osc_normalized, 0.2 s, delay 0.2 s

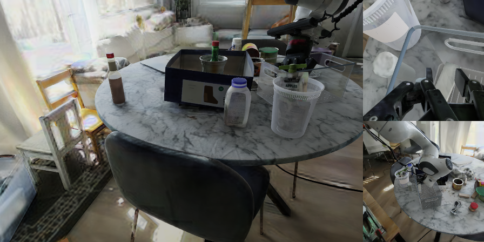R 476 -170 65, -9 67 -74, 89 -28 -36, 37. Camera 284 565 358, 57 -65 -51, -76 -64 -3

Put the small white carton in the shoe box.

[-0.003, 0.007, -0.035, -0.002, 0.003, 0.002, 0.15]
